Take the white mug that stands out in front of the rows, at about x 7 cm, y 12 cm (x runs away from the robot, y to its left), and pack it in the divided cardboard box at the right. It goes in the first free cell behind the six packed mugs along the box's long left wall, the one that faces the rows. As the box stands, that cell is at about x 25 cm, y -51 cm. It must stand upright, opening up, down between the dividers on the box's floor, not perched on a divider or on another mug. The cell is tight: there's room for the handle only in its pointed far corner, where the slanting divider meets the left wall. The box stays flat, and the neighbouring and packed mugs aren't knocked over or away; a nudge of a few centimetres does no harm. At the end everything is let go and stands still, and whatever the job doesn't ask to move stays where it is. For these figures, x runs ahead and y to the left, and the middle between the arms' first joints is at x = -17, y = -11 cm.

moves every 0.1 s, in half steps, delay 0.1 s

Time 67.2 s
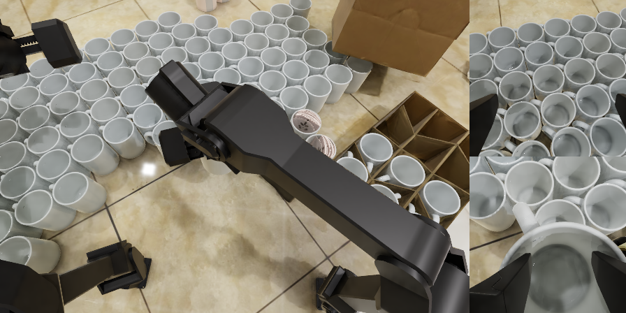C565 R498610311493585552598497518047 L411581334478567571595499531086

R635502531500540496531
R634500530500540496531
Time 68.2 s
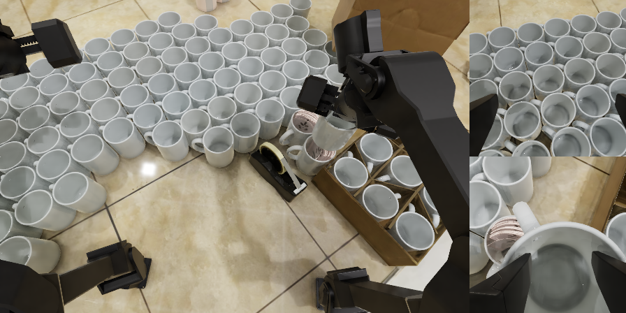C565 R565610325532584544586494449047 L411581334478567571595499531086

R634502530501538498531
R634502528501538498531
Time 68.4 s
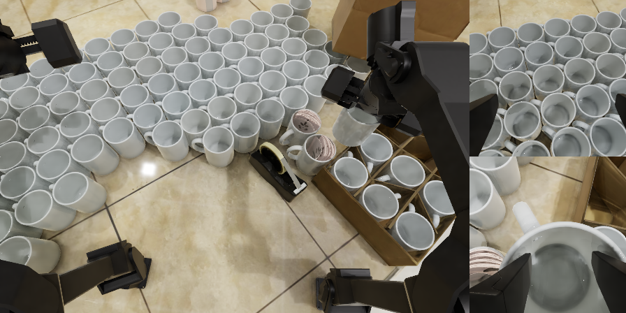C565 R575611328536584540580494440047 L411581334478567571595499531086

R631504527499536497531
R629506526501534498531
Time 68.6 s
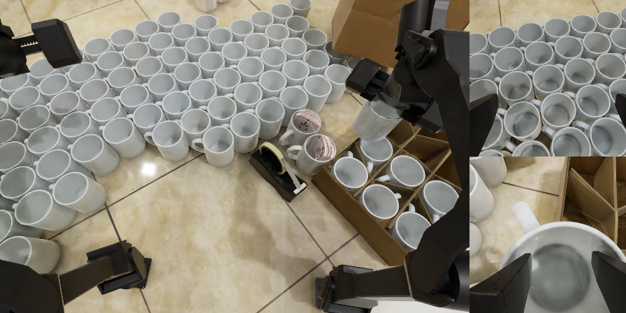C565 R589611331542584535572493431047 L411581334478567571595499531086

R609510521501528498531
R589512516500520500531
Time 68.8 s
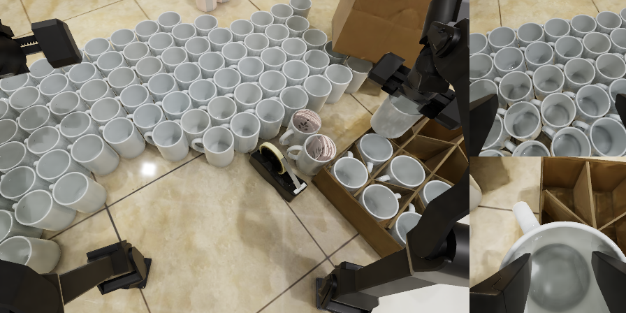C565 R604612333547583529561493421047 L411581334478567571595499531086

R557508510500512500531
R537504506500508500531
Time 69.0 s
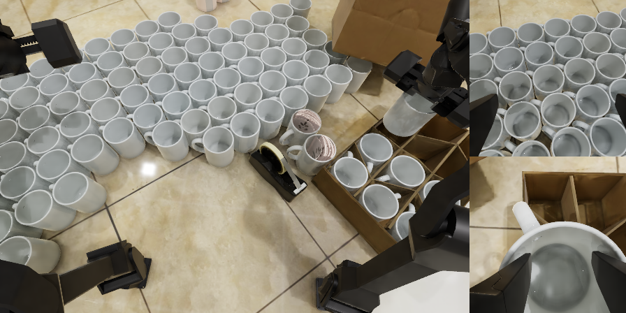C565 R611614335548584527557493418047 L411581334478567571595499531086

R514502502498504499531
R504502502498500499531
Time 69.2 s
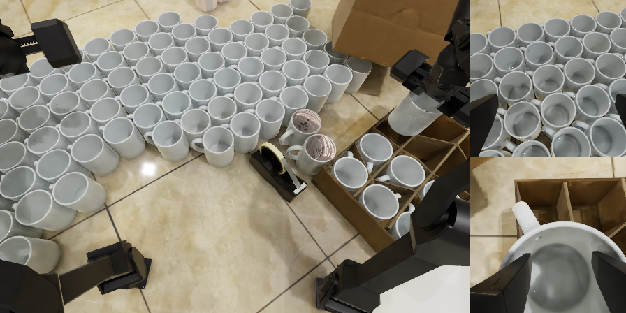C565 R612614335548584526556493418047 L411581334478567571595499531086

R500502500500500500531
R502500501500500500531
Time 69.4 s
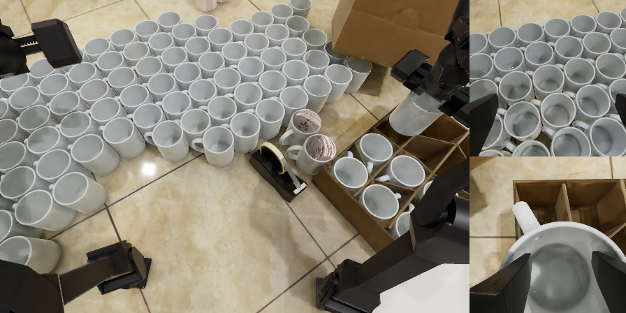C565 R612614335549583526556493418047 L411581334478567571595499531086

R500500500500500500531
R500500500500500500531
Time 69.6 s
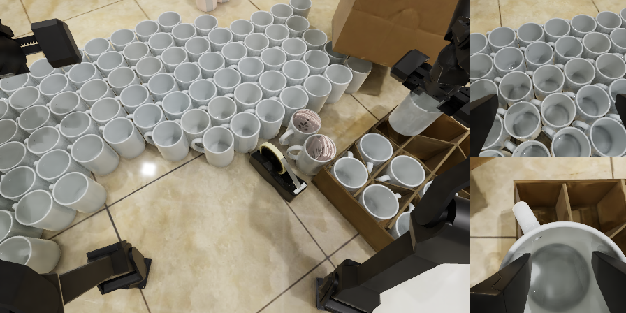C565 R612614335549583526556493418047 L411581334478567571595499531086

R498502499500500500531
R500500500500500500531
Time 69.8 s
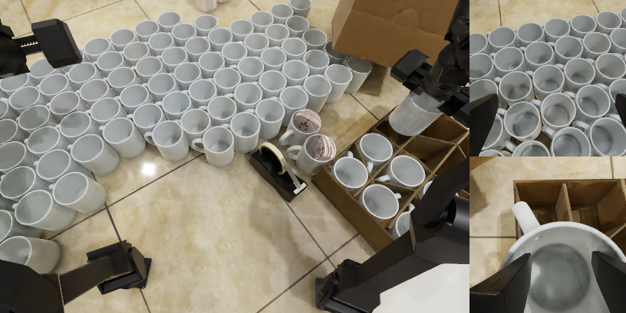C565 R612614335549584526556493418047 L411581334478567571595499531086

R500500500500500500531
R497506497500500500531
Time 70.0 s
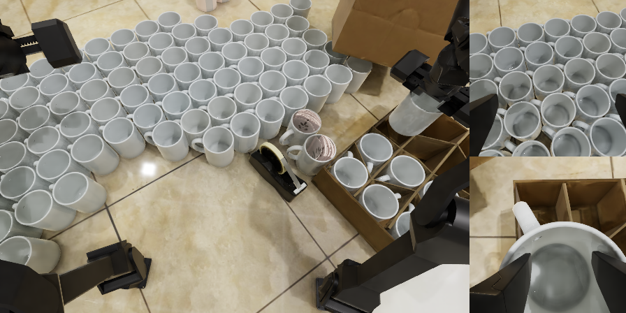C565 R612614335549584526556493418047 L411581334478567571595499531086

R494514493498500499531
R491518491497500501531
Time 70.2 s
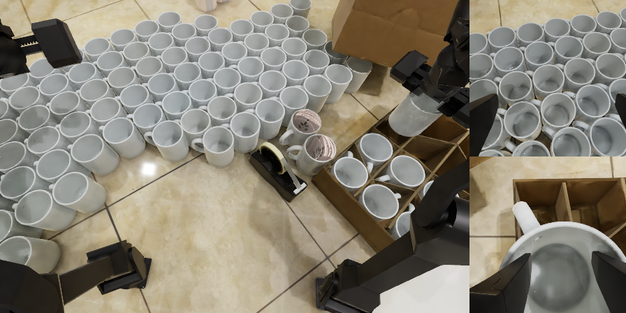C565 R612615334549584525556492418047 L411581334478567571595499531086

R490516493497500501531
R494510495498500499531
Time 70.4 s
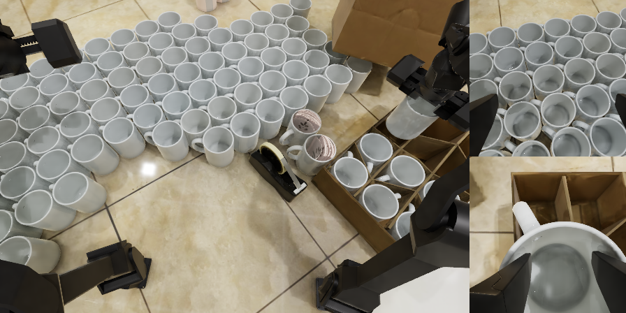C565 R611617334548584525556492418047 L411581334478567571595499531086

R496512498500500500531
R500514500500500500531
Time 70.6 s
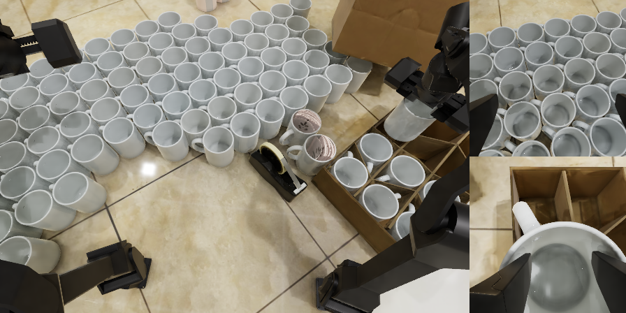C565 R610618333549584524557491418047 L411581334478567571595499531086

R500514500500500500531
R499512502500500500531
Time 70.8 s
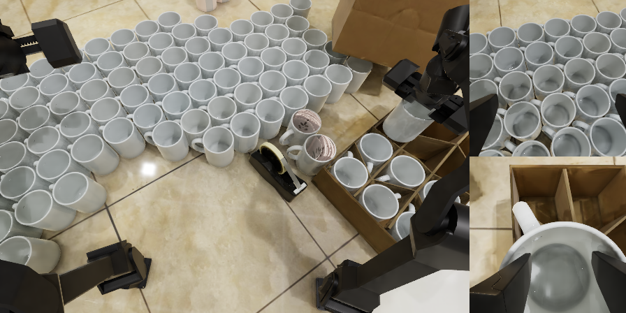C565 R610619333548584524557491418047 L411581334478567571595499531086

R499518502500500500531
R497514503500500500531
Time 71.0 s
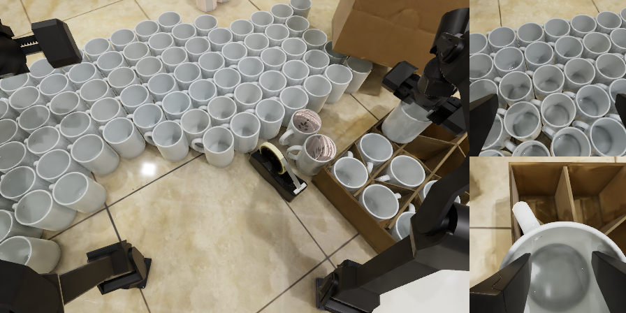C565 R610620333549584525556491418047 L411581334478567571595499531086

R494512504500500500531
R495516502500500504531
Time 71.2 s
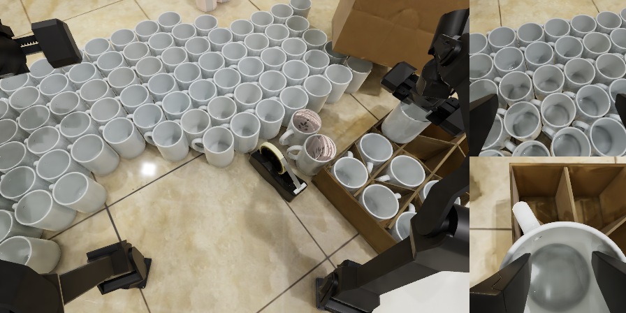C565 R610620334550583525556491418047 L411581334478567571595499531086

R500518500502500505531
R505522498505500509531
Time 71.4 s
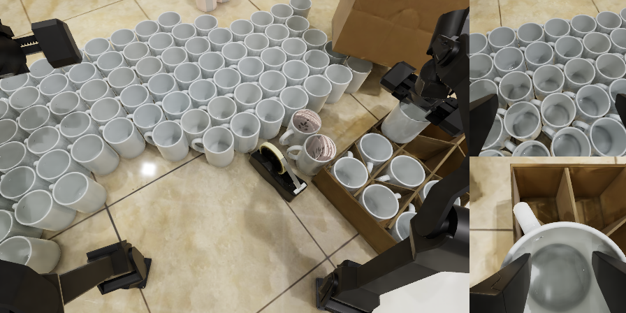C565 R610620334550583526556492418047 L411581334478567571595499531086

R506528496505500513531
R500500500500500500531
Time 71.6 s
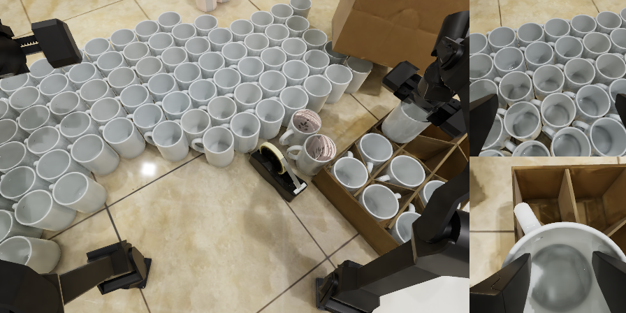C565 R611620333547583530556498417047 L411581334478567571595499531086

R500500500500500500531
R499508502499500502531
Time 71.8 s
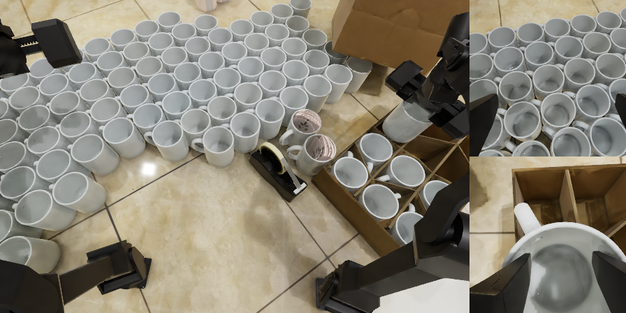C565 R611620334548583529556496417048 L411581334478567571595499531086

R501508498500500504531
R498510499499500502531
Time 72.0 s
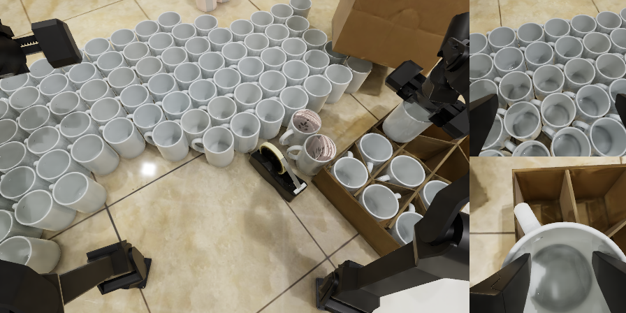C565 R611620334547583530556498417048 L411581334478567571595499531086

R499510502499500502531
R498510499497500501531
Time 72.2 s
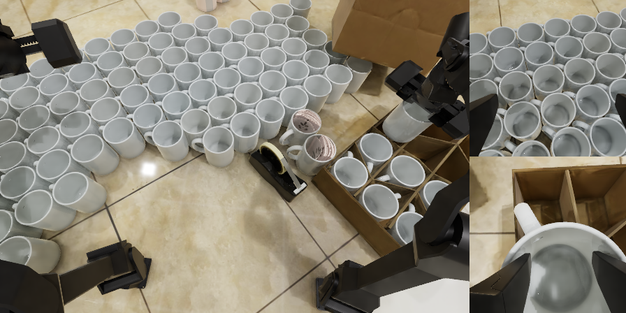C565 R611620334547583530556498417048 L411581334478567571595499531086

R497508501497500501531
R497510501497500501531
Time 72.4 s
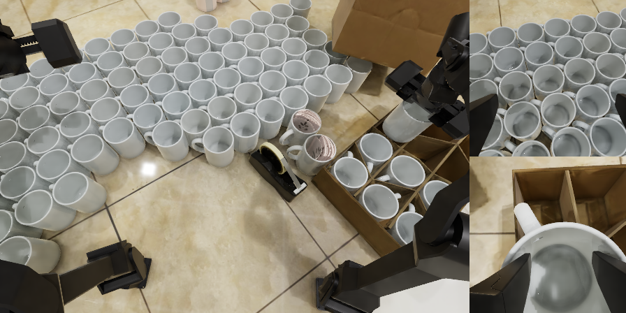C565 R611620334547583530556498417048 L411581334478567571595499531086

R497510501499498502531
R500510500499500502531
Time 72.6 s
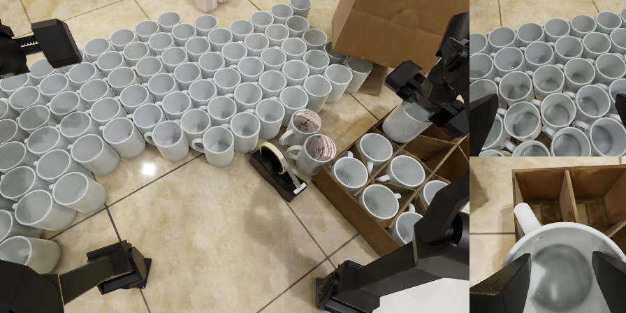C565 R611620334548583530556498417048 L411581334478567571595499531086

R498510499498500504531
R500508500497500501531
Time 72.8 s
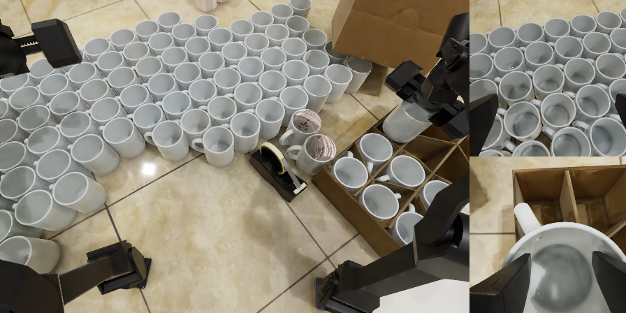C565 R611620334547583530556498417048 L411581334478567571595499531086

R500510500497500501531
R497508501499500502531
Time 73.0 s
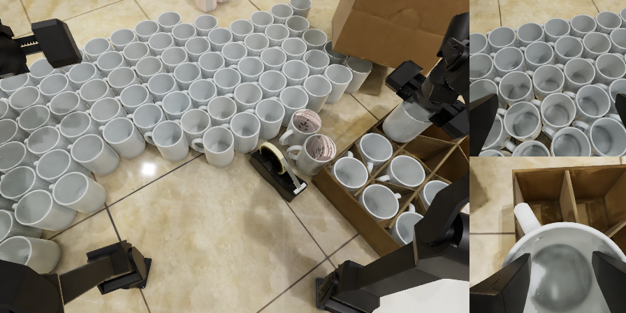C565 R611620334547583530556498417048 L411581334478567571595499531086

R497510501497500501531
R497510501497500501531
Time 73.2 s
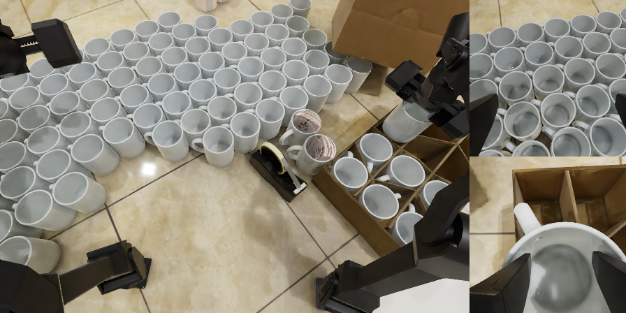C565 R611620334547583530556498417048 L411581334478567571595499531086

R497502501495498502531
R498494499491498500531
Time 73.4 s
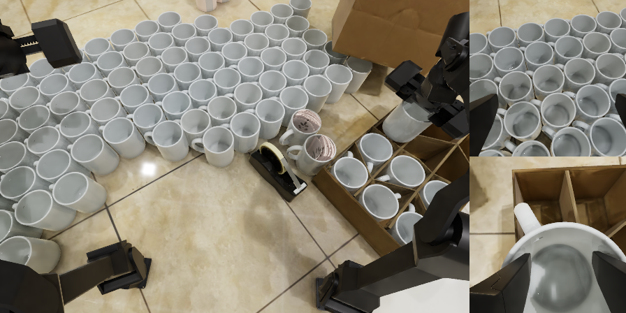C565 R611620334547583529556497417048 L411581334478567571595499531086

R493490501490498498531
R490490502490500498531
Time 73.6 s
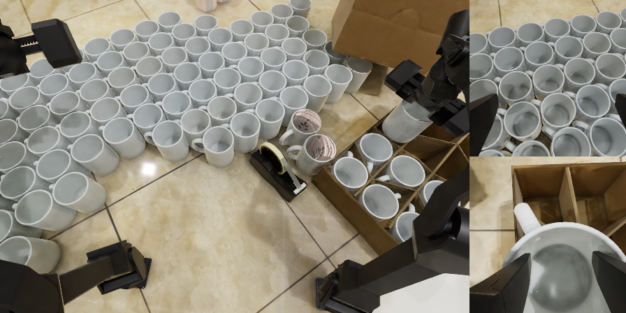C565 R610619334547585526557494418048 L411581334478567571595499531086

R495492502495500498531
R498496499498500499531
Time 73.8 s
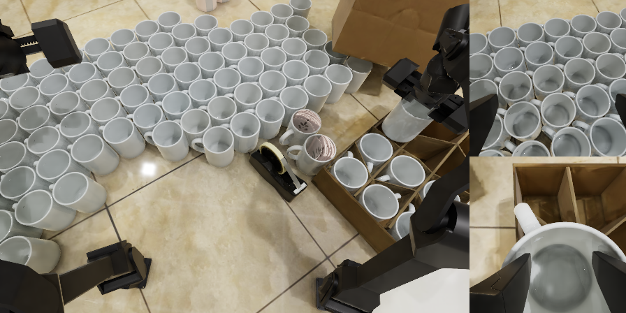C565 R609618334547585524557492418048 L411581334478567571595499531086

R500500500500500500531
R499500502500500500531
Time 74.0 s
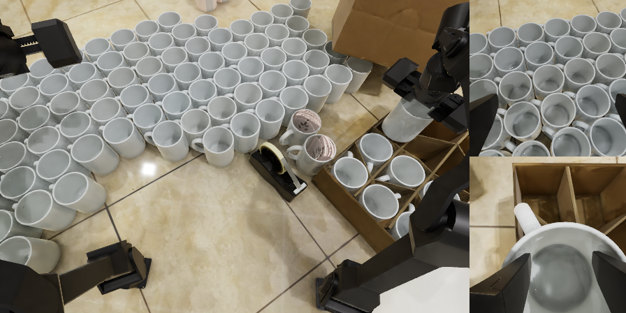C565 R610618334547585524557492418048 L411581334478567571595499531086

R500500500500500500531
R500500500500500500531
R500504500503500499531
R500504504507498499531
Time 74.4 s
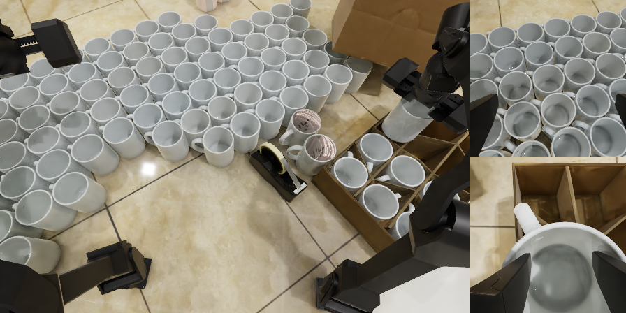C565 R610618334547585524557492418048 L411581334478567571595499531086

R499512502504498500531
R500518500500500500531
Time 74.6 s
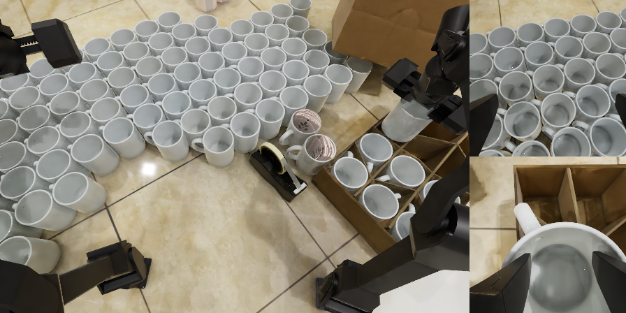C565 R610619334548584526557493418048 L411581334478567571595499531086

R500514500500500500531
R497510501500500500531
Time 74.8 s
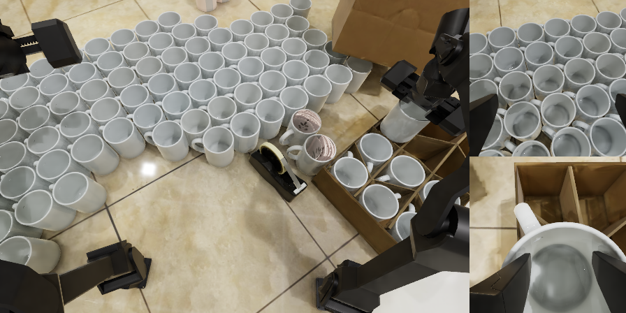C565 R610621334548584526557493418048 L411581334478567571595499531086

R494510504500500500531
R497510503501500503531
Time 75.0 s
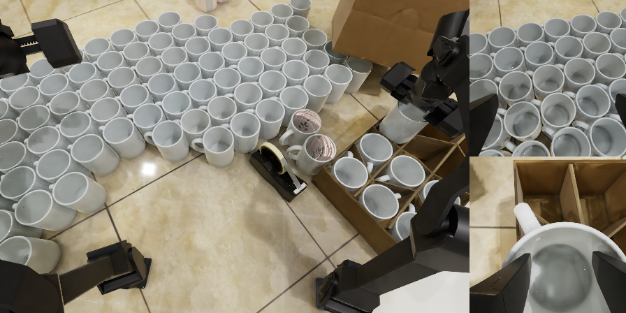C565 R609621335548584526557493418048 L411581334478567571595499531086

R500512500503500503531
R505516498505500509531
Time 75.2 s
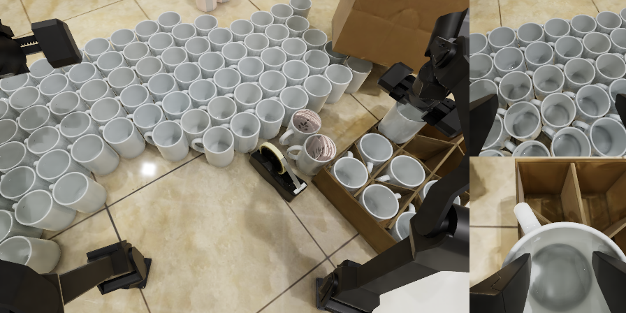C565 R609622335547584527557494418048 L411581334478567571595499531086

R510518498508500510531
R508514497508500510531
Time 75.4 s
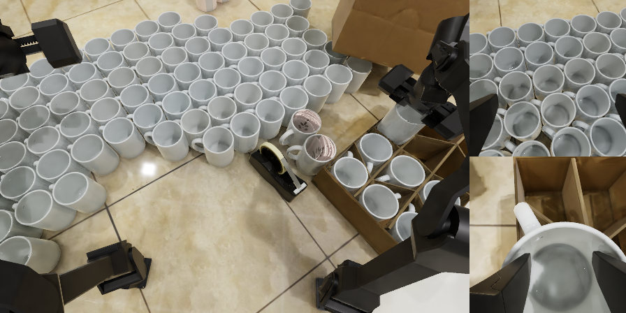C565 R610624334544585529557498418048 L411581334478567571595499531086

R505516498504500506531
R500518500501500503530
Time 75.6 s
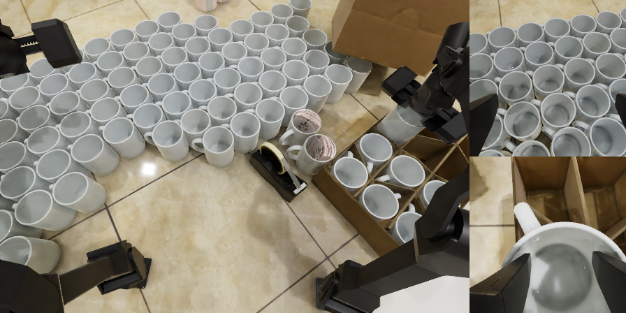C565 R611626334542586530557502418048 L411581334478567571595499531086

R500520500500500500530
R500520500500500500530
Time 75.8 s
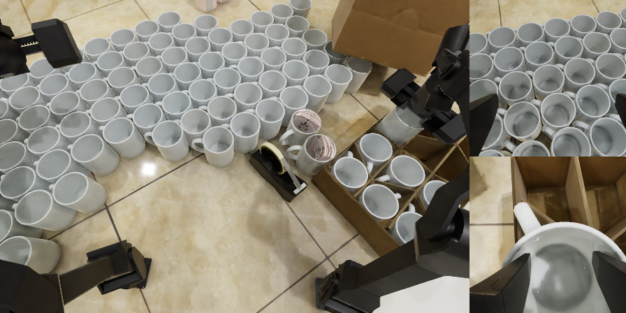C565 R610628334541586530557501418048 L411581334478567571595499531086

R502522501500500500530
R502520501502500501530
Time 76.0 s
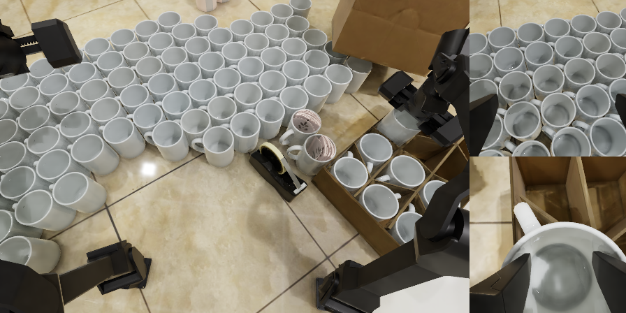C565 R611629334541586530557502418048 L411581334478567571595499531086

R499522502500500500530
R500522500500500500530
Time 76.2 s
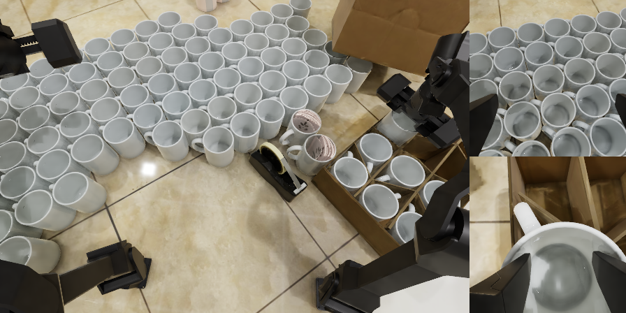C565 R611632334541586530557502418048 L411581334478567571595499531086

R500520500500500500530
R500522500500500500530
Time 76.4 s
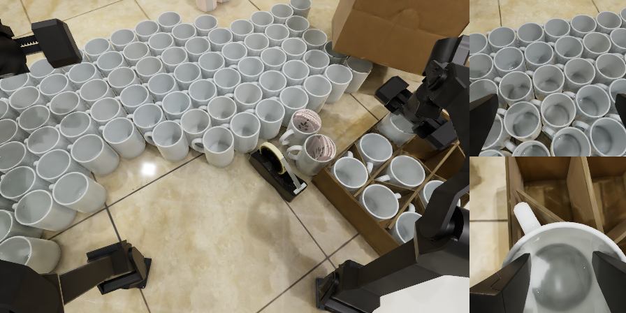C565 R611634334541586530557501418048 L411581334478567571595499531086

R500520500500500500530
R502520501500500500530
